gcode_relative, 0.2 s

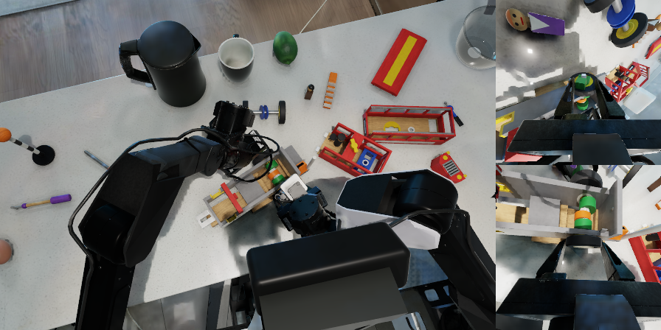R 292 -68 49, 68 19 -71, 39 -91 13, 59. L 399 -10 62, 20 -47 -86, 34 -79 51, 34. Camera 169 52 816, 26 -5 -96, -18 -98 0

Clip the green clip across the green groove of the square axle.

T1 G91 G1 X0.0 Y0.0 Z0.0 A0.0 B0.0 C0.0 S23.7
T2 G91 G1 X-0.7 Y-1.1 Z-1.2 A0.0 B0.0 C0.0 S34.7
